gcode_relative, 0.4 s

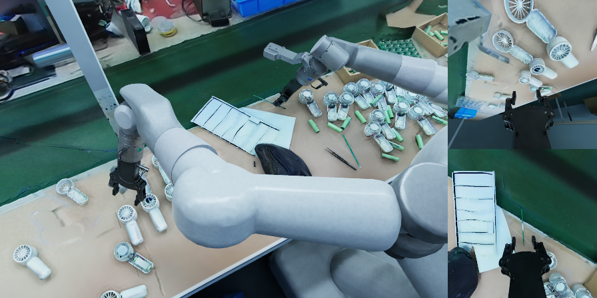R 526 49 47, 35 22 -91, 52 -85 0, 46. L 408 608 110, -20 39 -90, -79 -60 -8, 57. Camera -8 545 903, 45 -24 -86, -48 -88 0

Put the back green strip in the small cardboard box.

T1 G91 G1 X0.7 Y0.8 Z1.1 A0.2 B-0.3 C0.3 S45.0
T2 G91 G1 X0.0 Y0.0 Z0.0 A0.0 B0.0 C0.0 S58.1
